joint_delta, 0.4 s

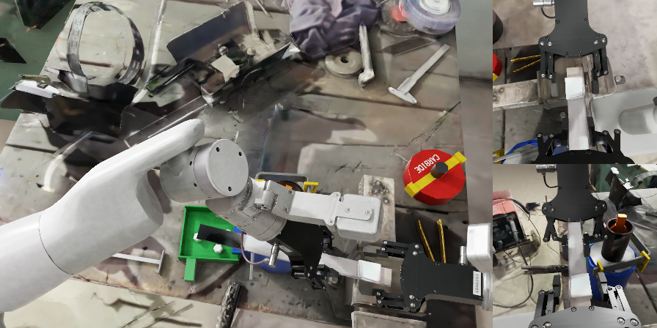R joints 86 77 -83 -117 77 17 48, 349 -64 261, 8 94 -34, 100 -8 0, 48. L joints -99 45 78 -103 -60 50 -60, 353 -1 266, -6 -67 -74, -100 9 0, 23. Camera 169 87 879, 46 7 -89, 16 -99 0

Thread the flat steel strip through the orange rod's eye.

R500498500501500501500452 L500500500500500501500477
